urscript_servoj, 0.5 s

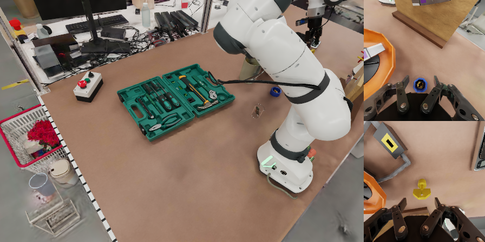R joints -13 8 36 -138 9 119 23, 327 -327 117, -46 3 -89, -9 -100 1, 83. L joints 33 56 -75 -139 37 139 65, 234 119 91, -46 -29 -84, -69 71 13, 76. Camera -51 1145 757, 46 -46 -76, -63 -77 8
servoj([-0.2329, 0.1342, 0.6311, -2.4020, 0.1621, 2.0838, 0.4007]) # right
rq_move(15) # right
servoj([0.5767, 0.9714, -1.3027, -2.4298, 0.6403, 2.4229, 1.1374]) # left
rq_move(35) # left

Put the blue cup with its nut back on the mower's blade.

rq_move(14) # right
servoj([0.5769, 0.9509, -1.2485, -2.4627, 0.7431, 2.5023, 1.1933]) # left
rq_move(36) # left
